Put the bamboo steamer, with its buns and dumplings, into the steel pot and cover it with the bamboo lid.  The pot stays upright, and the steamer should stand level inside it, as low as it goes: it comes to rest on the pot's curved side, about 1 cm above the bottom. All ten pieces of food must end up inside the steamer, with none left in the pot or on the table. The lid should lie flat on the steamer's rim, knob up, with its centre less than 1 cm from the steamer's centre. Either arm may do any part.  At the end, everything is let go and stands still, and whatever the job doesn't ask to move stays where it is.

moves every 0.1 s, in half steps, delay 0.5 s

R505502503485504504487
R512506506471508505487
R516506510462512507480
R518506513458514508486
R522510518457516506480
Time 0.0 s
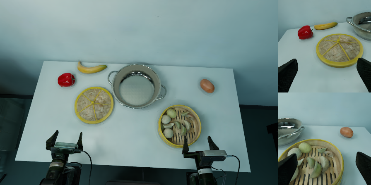C568 R565706280500528596600497501100 L420708285503536593599510493099

R523514520457516506485
R525518521458516505479
R526520523458516505486
R528524526458518505480
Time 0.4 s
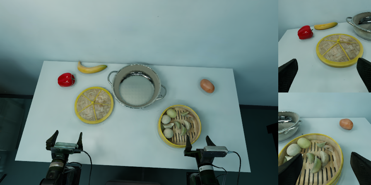C568 R566707280502542591600502497079 L420708285503536593599510493099

R530526528458518505486
R528530526460518504488
R527530522464516503494
R524526517471514502500
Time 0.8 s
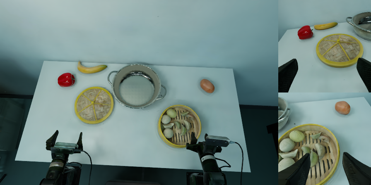C568 R569709283506564577599505488052 L420708285503536593599510493099

R521522514476510502500
R519520511480508501500
R515516509484506500500
R513516507486506498500
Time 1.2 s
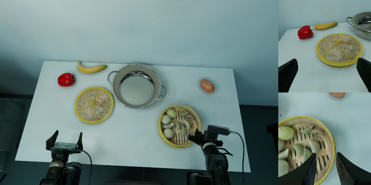C568 R572713287510580559597504477033 L420708285503536593599510493099

R513514507487506500500
R515514509487504500500
R512512506489504499500
R508506504492502499500
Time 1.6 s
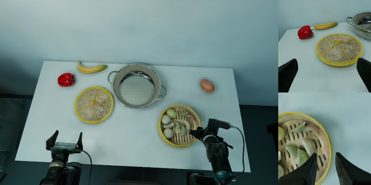C568 R575717290512587547596503471031 L420708285503536593599510493099

R507502502
R506500501
R506502501
R506502501
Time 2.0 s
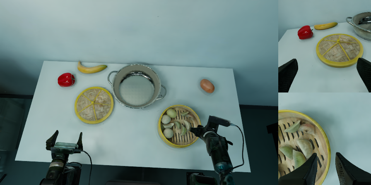C568 R576719291512591541595502468031 L420708285503536593599510493099

R504500499
hold
hold
hold
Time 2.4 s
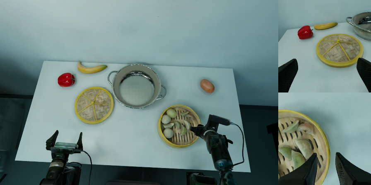C568 R577720291512591539594501467031 L420708285503536593599510493099

hold
hold
R502522503502500499493
R505544503502500499493
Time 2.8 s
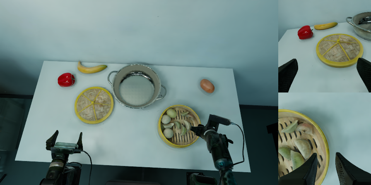C568 R577720291513592538594501467031 L420708285503536593599510493099

R505556503
R502558503
R500552503
R500546503
R498530501
R498518501
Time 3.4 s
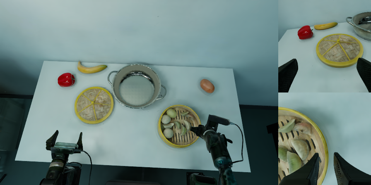C568 R578725291514592537595499467025 L420708285503536593599510493099

R497508500501500502485
R497506500501500502485
R496504498501500502492
R496504498
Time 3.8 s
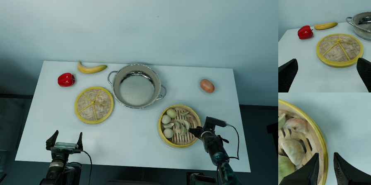C568 R578732291514592537594499467025 L420708285503536593599510493099

R498504497
hold
hold
R498500501500502500491
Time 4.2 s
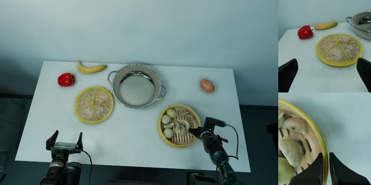C568 R578733292514592538595499467010 L420708285503536593599510493099

R500500500500502500491
R498500501501502502494
R498500501501500502494
R498500501500500500494
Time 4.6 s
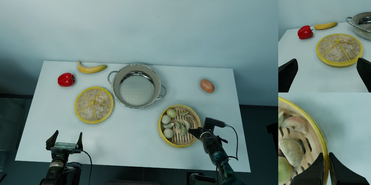C568 R578734291514591538595499468009 L420708285503536593599510493099

R500490500
R500482503
R501464502
R500444503
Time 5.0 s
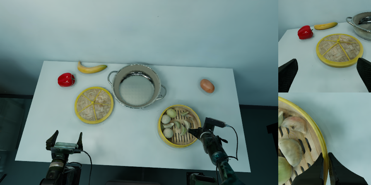C568 R578734291514591538595499468007 L420708285503536593599510493099

R501418507
R498396514508500501494
R498390517511500501494
R498392514510502503494
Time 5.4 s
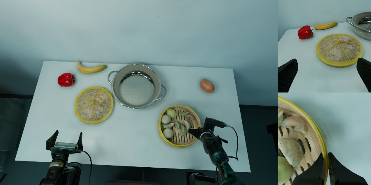C568 R578733290514592536594499467007 L420708285503536593599510493099

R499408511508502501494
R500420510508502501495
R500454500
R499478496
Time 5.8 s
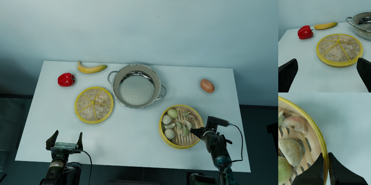C568 R578723289514593534595497468007 L420708285503536593599510493099

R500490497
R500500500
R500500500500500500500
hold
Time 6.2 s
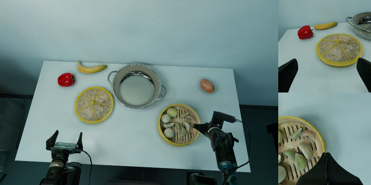C568 R578710292513591539594500466000 L420708285503536593599510493099

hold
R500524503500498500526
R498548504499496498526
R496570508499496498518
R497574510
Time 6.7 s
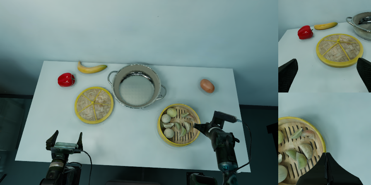C568 R578709292513591538594500466000 L420708285503536593599510493099

R499552508
R499542508502494496500
R499540508502494496500
R499530506
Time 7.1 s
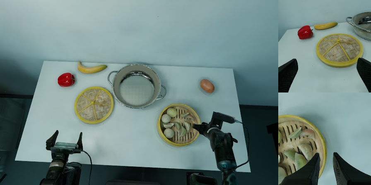C568 R578714292513592538594501466025 L420708285503536593599510493099

R500528503
R500526503
R500528503
R498520501
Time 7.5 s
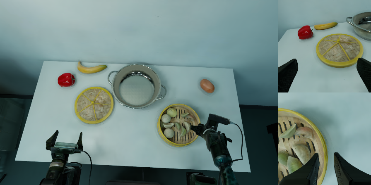C568 R578724293513592538594501466026 L420708285503536593599510493099

R498516501
R498516501
R498518501
R498518501
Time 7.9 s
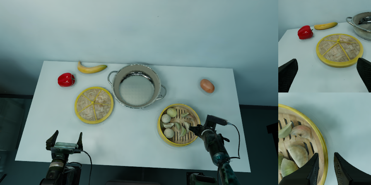C568 R578729293514591538594500466026 L420708285503536593599510493099

R498514501
R498510501
R500506500499496498483
R499504498499496498483
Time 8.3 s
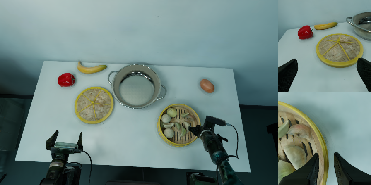C568 R578732293514591538594500466026 L420708285503536593599510493099

R499502498499496498492
hold
hold
hold
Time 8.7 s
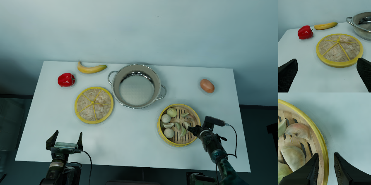C568 R578734293514591538594500466018 L420708285503536593599510493099

R499502498499496498492
R499500498499498498492
R500500500500498500494
R500500500500500500494
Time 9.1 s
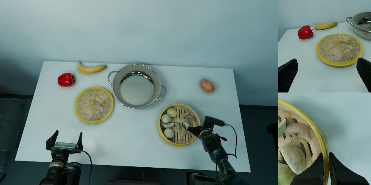C568 R578734293514591538594500466009 L420708285503536593599510493099

R500500500500500500494
hold
hold
hold
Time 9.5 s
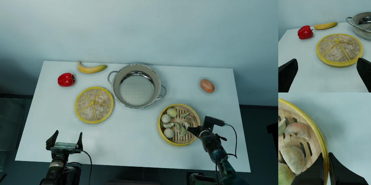C568 R578734293514591538594500467008 L420708285503536593599510493099

hold
R500492500
R500484500
R500464500
R501444502502498499494
R502418506
R500396516508500501494
R501386520511504501494
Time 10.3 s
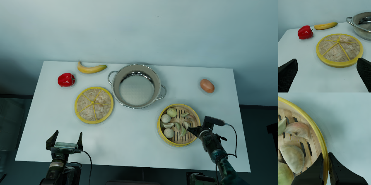C568 R578734293514592538595499468007 L420708285503536593599510493099

R499388518511504501494
R498404514510504503494
R499416511510504503494
R499440511510502503494
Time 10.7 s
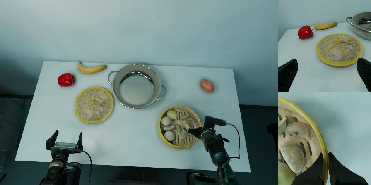C568 R578728290514593534596496471007 L420708285503536593599510493099

R498458514511502501494
R498468514511502501494
R500472516511504501494
R500472516512504503494
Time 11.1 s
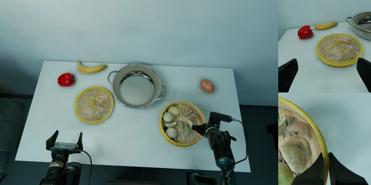C568 R578714291514593534595496470007 L420708285503536593599510493099

R500470516512504503494
R498476514511504501494
R500484510507502502494
R501492504
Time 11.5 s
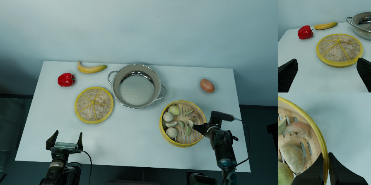C568 R578712291514593533596496471007 L420708285503536593599510493099

R500496503
hold
hold
hold
